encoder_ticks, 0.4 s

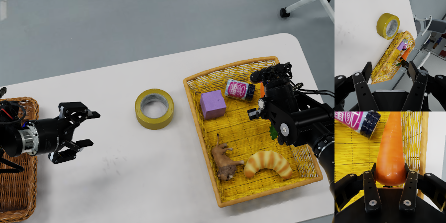R joints 64 -25 11 43 -77 49 -27, 502 -382 70, 31 -23 -92, 3 -97 25, 48. L joints -72 35 -11 -65 -13 -29 36, 475 95 214, 27 -74 -62, 56 -40 72, 72. Camera 66 -1 1107, 42 -8 -90, -19 -98 0
2778,1759,2169,2532,1175,2601,1735,48,1233,2445,1921,1308,1902,1718,2460,72

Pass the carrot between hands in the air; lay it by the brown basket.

2833,1581,2124,2962,1203,2517,1668,6,1188,2450,2008,1308,1865,1708,2415,71
